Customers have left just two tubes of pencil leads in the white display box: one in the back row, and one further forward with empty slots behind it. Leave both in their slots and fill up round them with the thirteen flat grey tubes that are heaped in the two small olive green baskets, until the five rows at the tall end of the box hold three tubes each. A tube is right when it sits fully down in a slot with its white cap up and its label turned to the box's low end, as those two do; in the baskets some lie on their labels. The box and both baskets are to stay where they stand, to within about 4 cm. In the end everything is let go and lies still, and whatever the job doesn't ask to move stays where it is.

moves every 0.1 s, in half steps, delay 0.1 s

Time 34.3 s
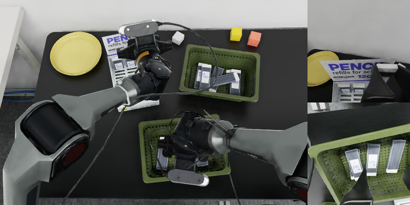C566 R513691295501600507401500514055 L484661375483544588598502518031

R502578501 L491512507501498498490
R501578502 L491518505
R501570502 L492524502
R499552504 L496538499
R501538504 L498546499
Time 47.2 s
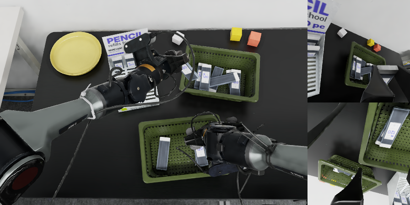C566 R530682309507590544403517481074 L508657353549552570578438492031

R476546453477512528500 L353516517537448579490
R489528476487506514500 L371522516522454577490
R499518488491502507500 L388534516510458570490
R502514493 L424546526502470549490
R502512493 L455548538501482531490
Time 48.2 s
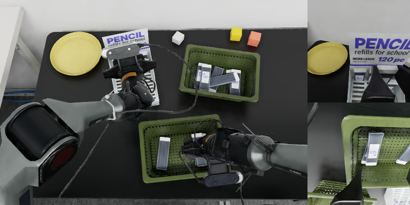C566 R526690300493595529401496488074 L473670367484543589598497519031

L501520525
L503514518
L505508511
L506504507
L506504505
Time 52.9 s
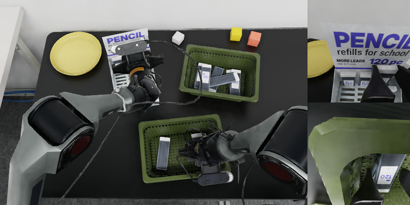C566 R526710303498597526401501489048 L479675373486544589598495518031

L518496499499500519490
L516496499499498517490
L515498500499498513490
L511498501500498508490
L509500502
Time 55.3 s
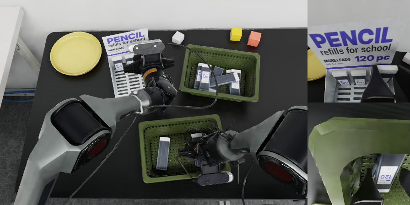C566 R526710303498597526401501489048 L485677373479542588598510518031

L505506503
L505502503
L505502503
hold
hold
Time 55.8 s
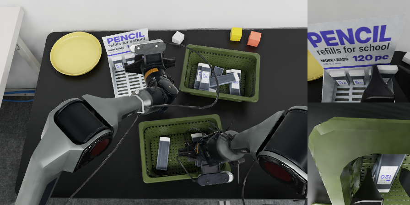C566 R526710303498597526401501489048 L486678374479542588598510518031

hold
L502504499
L502506499
L500510500
L500508500
L498506501
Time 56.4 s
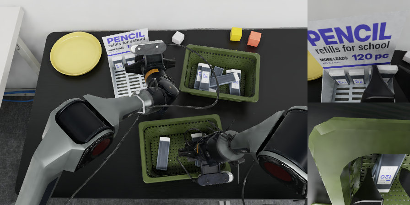C566 R526710303498597526401501489048 L486679374479543588598511518031

hold
hold
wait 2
R500500500498500501474 L496502501501500498490
R500500500498500501474 L494502502501500496490
R498500501498500501487 L488502501501502489490
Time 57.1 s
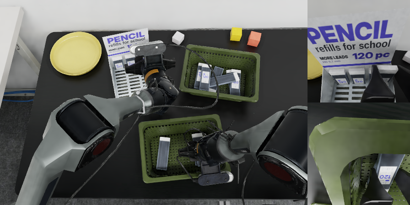C566 R526710303498597525401501488033 L486680374479542588598509519031

R498500501500500500491 L484504501502502485490
R499496502500500500491 L484504501501502481490
R499492504500502500491 L484504501503500480490
R499468511504504499490 L490510501502500485490
R499444519508506500490 L494514502502500491490
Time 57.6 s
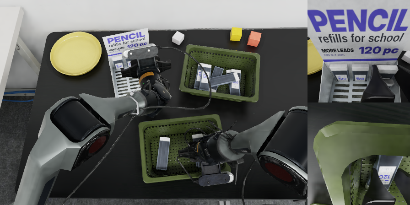C566 R526710302498597524401501487032 L484682373484543589598501518031

R501412518506508500490 L497514503
R502392514504508499490 L496518501
R502378501499510498490 L498514501498500501514
R502372493499510498490 L496508501498500501508
R504384499512496482490 L497500497
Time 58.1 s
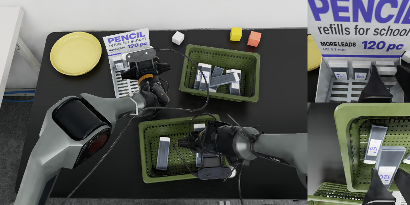C566 R525691304498596528400500495031 L483685373485543589598496518038

R507400509526482468490 L498494492
R506426527545466454490 L501476475499502498500
R504440544559454445490 L505456461
R497446553570450447490 L520432440496510478500
R493450554572448448490 L533416426493520462500
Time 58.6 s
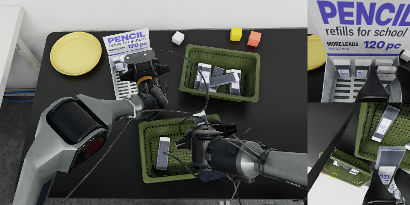C566 R525675308512585551407527477031 L483681370487544589598495517039

R495462541559458458490 L544422414482528438500
R494466531547468470490 L557432409474536424500
R497476520528482482490 L566442398458540418537
R501484512516494489490 L567448391448538421537
R507490509509500493490 L560448383436534435522
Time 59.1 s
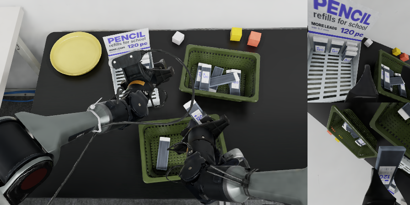C566 R523670314511562578423555468031 L494666351528554579588452502062

R508492506507502496490 L558448375429530448500
R508490506507500496490 L554452383434526467500
R508492506507500494490 L533464413448512486500
R507494504505500494490 L524462416450510500500
R505496503 L531478427455506511500
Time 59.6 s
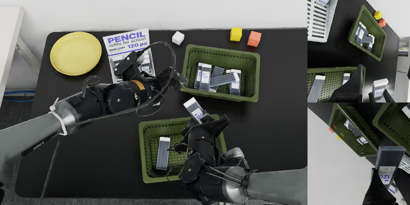C566 R523669314512559580424557469031 L505657330557569545571431517075

L541494432457502517500
L543522463473500514500
L540550488482498511500
L530548502491500507500
L522532504
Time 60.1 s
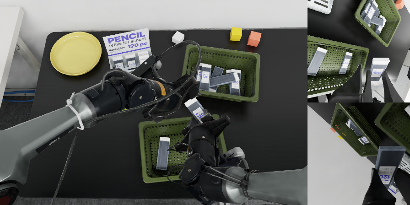C566 R524669315513558580424558470031 L513659321551581527575442531075

L514510504
L512498505
L509492504
L509492502
L507494502
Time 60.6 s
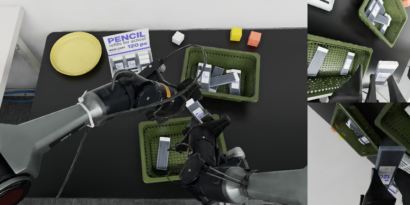C566 R524669315513558580424558470031 L514662321550583526576444532075

L507494502
L507494502
L504496501
hold
hold
hold
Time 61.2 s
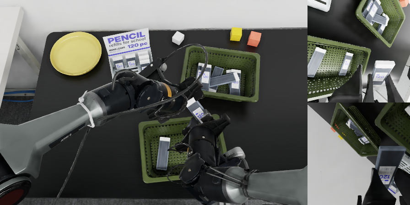C566 R524669315513558580425558470031 L515662322550582527576443531075

L502504501500500500472
L503506503500500500472
L508512506501500498485
L513514509
L513514509
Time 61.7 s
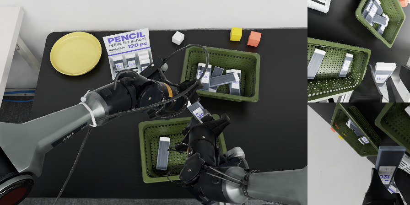C566 R524669315513558580425558470031 L515663323551582527576443530048

L512512505
L507506502
L504500501
L504498499498498499475
L504498499498498499475
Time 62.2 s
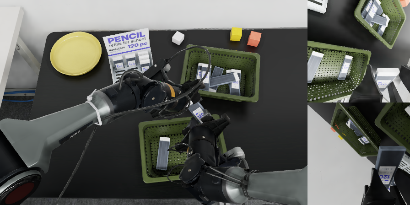C566 R524669315513558580425558470031 L517665324551582528576442530041

L501500498498498499488
L501500498498498499492
L501500498498498499492
L501500498498498499492
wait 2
R498500501500500500516
R498500501500500500516
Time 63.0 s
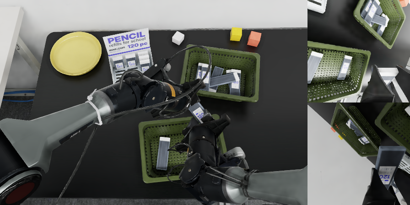C566 R524669315513558580425558469033 L517665324551581528576442530032

R498500501501502502510
hold
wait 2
R498494492
R494488485
R483474463499498504500
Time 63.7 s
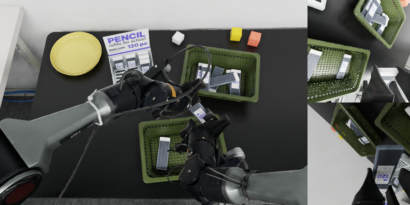C566 R523669314513558580425559470046 L517665323552581527575442532032

R475460443498496507500
R468450424494494508500 L491500507508502498490
R466448412490494509500 L487498512513504494490
R475458420490494507500 L465492531533502491490
R485468434490494507500 L448482550551502488490
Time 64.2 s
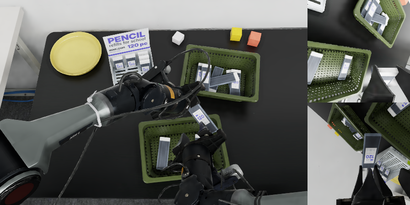C566 R517661301507560580424555465046 L516666323553580529576440526031

R493482460493498504500 L425474572570496498490
R496490480 L410472584581488512490
R498494492 L407472583578482525490
R499494496 L423478564558484529490
R499494496 L410480563556478542490
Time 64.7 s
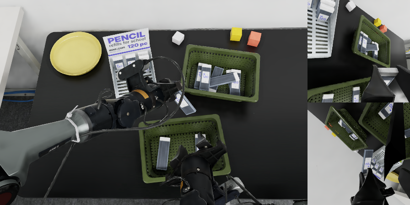C566 R516659295505562578424553463046 L503663336549562561579438499031

R499496496 L402482564555472559490
R498498499 L390482567555466576490
R492518500483512507500 L387492562541460586490
R485536500470522511500 L389498557528456592490
R470566503450540523500 L407508554514460579490
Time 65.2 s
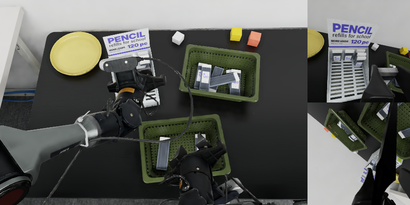C566 R516658294505564577423551463046 L486660348515549586597474498031

R455590503438550530500 L421520552507464567490
R442606502430558539529 L445532549501476541490
R434610502429560543529 L461538551501484525490
R429608506435562548515 L468538549501490510490
R427602508440564551500 L472536546502494506490
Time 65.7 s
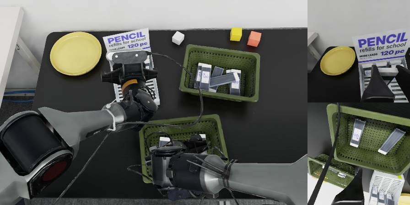C566 R507677295511593536403518485074 L473667360478543588597517516031

R438580509456552542500 L478528540
R451558512470540532500 L483526536
R470530511485522519500 L489520528
R481514507495510510500 L492516523
R488506508500504506500 L494508516
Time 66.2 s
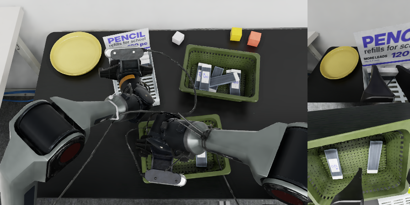C566 R499690296498600509401497513074 L469673366475542587596520518031

R490504507 L496502509
R491506507 L498500507
R493506506 L497498505
R493504506 L497498505
R497502503 L497498505
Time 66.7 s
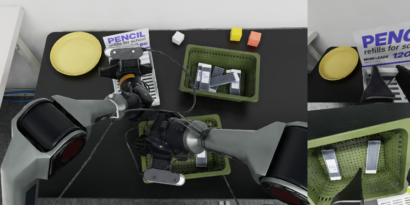C566 R498690297497600509401496513074 L469674367476542587597520517031

L497500503
hold
hold
hold
hold
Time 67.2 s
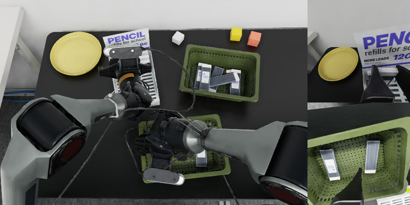C566 R497690297496600509401495514074 L468674368476542588597518518031

R501514504500500500468 L498502501
R500528506500500500468 L497504503
R500554508500500500482 L496510507
R502574508 L495514510
R507578502 L495514512
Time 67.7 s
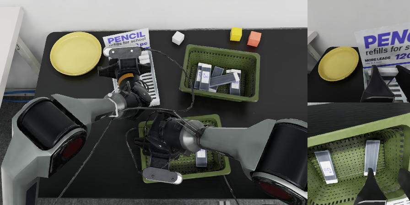C566 R496694298495599509401494514043 L468674368476542588597519518031

R508572500 L496512514
R510552497 L497506511
R510538497 L498504509
R510528497 L499506504
R510524497 L499508504499500498490
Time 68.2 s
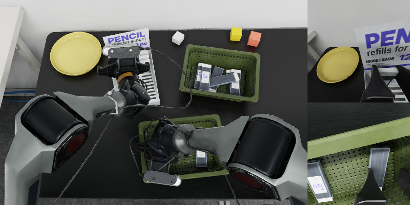C566 R496707298495599509401494514043 L467677370476541588597519518031

R510524497 L499510504501500496490
R512522497 L501512504
R512518497 L503508503501500496490
R512516497 L505502503503500495490
R512516497 L502500501
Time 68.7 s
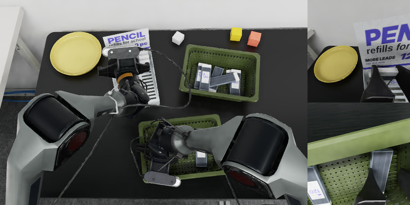C566 R496710299495599509401493515043 L467678371477542588597517518031

R512516497
R512516497 L502500501
R512514497 L502502499
R510514497 L500504500
R511514495 L498508501
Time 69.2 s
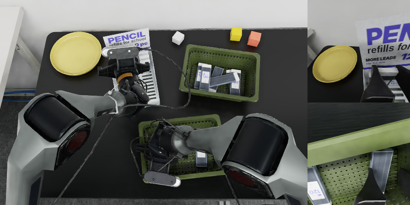C566 R496710299495599509401493515043 L467679371477541588597515518031

R511514495 L498506499
R512514497 L498506499
R510514497
R511514495
R509514495 L498502499
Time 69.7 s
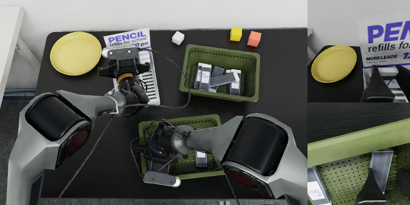C566 R496710299495599509401493515043 L467679372478541588597514518031

R511514495 L499502498
R512514497
R512514497
R509514495
R509514495
R511514495
R511514495
R510514497
R510514497
R511514495
R511510495 L496500499499502498490
R512506497 L496500499499502496490
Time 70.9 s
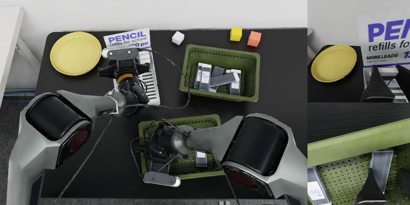C566 R496710299495599509401493515043 L467680372478541588597514518031

R513502496 L494502502499502490490
R513496496 L490500503499502484490
R513496496 L490504501501502481490
R513494496 L490508501501502481490
R515496496 L494510502500502485490
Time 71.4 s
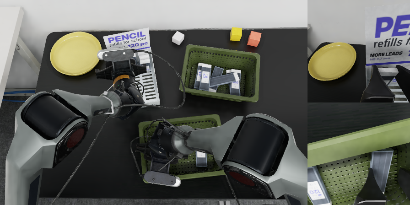C566 R496710299494599509401493515043 L465681371481543588598509517031

R513498494 L498512501501500489490
R513502494 L502508501500500494514
R511506495 L502506501499500496508
R511510495 L501502498
R511514495 L503496495
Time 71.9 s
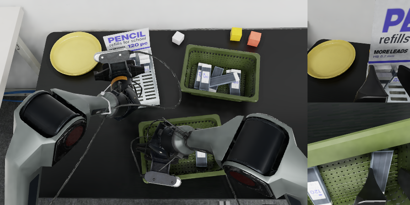C566 R496710299494599509401493515043 L464683371483543589598504517040

R511514495 L505490488
R511514495 L505482482
R511514495 L504478484
R511514495 L506480486
R511514495 L506488492
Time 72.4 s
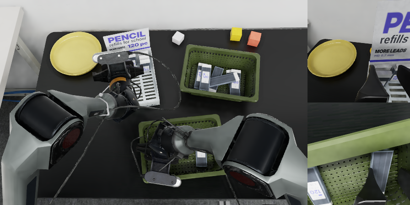C566 R496710299494599509401493515043 L464681369483543588598504517039

R511514495 L505492494
R511514495 L505494496
R511514495 L505494496
R511514495 L505494496
R511514495 L505494496
R511514495 L503494497
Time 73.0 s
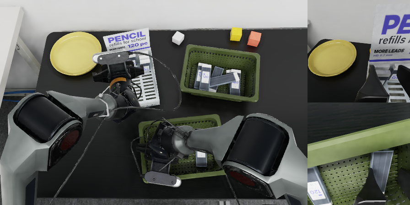C566 R496710299494599509401493515043 L464680369483544588598503517039

R511514495 L501496498
R511514495
R511514495
R511514495
R511514495
R511514495
R513510494
R513508496
R517502495499498498507
R519496494499498498507
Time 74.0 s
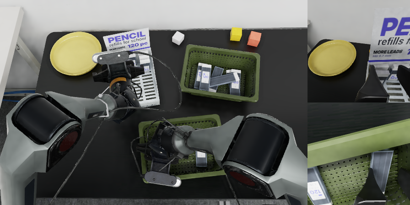C566 R496710299494599509401493515044 L464680368483543588598503517039

R521496494
R521496492496498495500
R517498493
R511498495
R509504495
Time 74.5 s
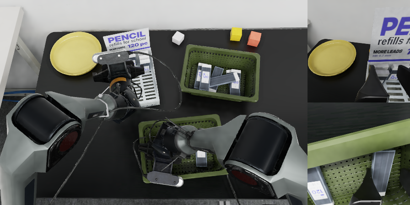C566 R498710299493599510401492515049 L464680368483544588598503517039

R507508494
R507510494
R505510494
R503506495
R503502495
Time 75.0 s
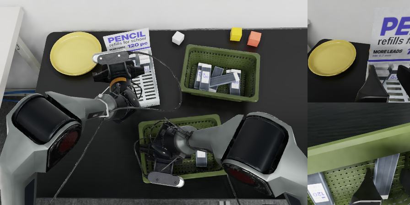C566 R498711299495599509401494515049 L464680368483544588598503517039

R503502495
R503504495
R503504495
R503502495
R503502495
R503502497
R503502497
R503502497
R501502498
R501502498
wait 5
R502502499 L502490491
R502504499 L503480482501502502500
R502504499500500500472 L502458464505512509500
R502504499500500500472 L500440448507520517500
R500504500500502500486 L497430440512534528500
R498502501500502500491 L497426440519546538500
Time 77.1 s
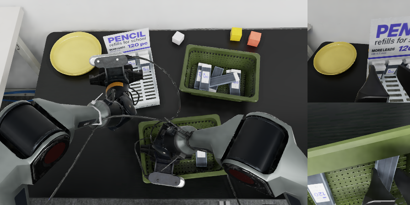C566 R499712298495600508401494514032 L464675362486543589599506513039

R498498501500502500491 L498430442524554541537
R498494501500500500491 L500434442526558540537
R499470502 L502436441527558536522
R497446503 L500436442530556533500
R495408504 L501438439531552529500
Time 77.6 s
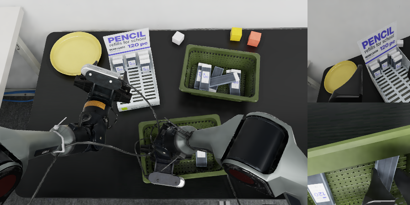C566 R499711298496600508401495514032 L464660347515531594590534475075

R493374506 L504438434532552524500
R490350507502510508490 L505438432533548522500
R491338505499518513490 L504436428533548520500
R491344498490544522490 L506436426535544521500
R495350497480568531490 L505438424537542521500
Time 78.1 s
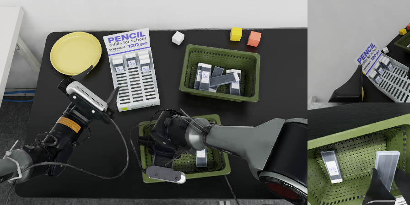C566 R499690298495600507402493520031 L463648333543517589569557456075

R493368496469588538490 L505440422540540522500
R490380495465598543490 L505442422540538524500
R486386494459600545490 L508442419544534529500
R488390493455600546490 L507444417547532534500
R491392490450598544490 L505446417551528541500
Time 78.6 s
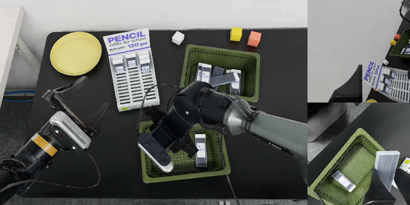C566 R497668297470595496436483575031 L463636317563503578545580461075

R490392488446596545490 L507452417553524547500
R490390488442592546490 L520460417552524550500
R488388489439588547490 L529468419550524550500
R488384489435584548490 L544466423547528539500
R490382488431580549490 L556460426543532527500
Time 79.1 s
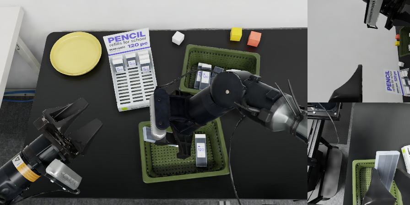C566 R495650296440580492500510599031 L466626300575498566509599493075

R490380488427574550490 L560454435534536509500
R492378488426570553490 L560452441525536499500
R492376488422564554490 L556454449516532491500
R494374487419558557490 L551452454513528486500
R495372489417550557490 L546456466508524485500
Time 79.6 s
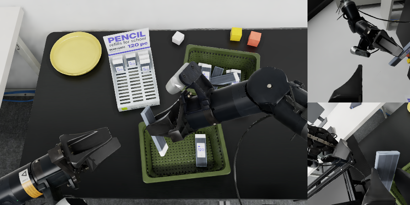C566 R492632296415553497538564567031 L479618284590490542505599513075

R499372488417544557490 L545460475504520486500
R501390487433532550490 L541472490499512490500
R505406488450522542490 L538482502498506494500
R507432488472510527490 L526490511
R507450488488504516490 L517494514
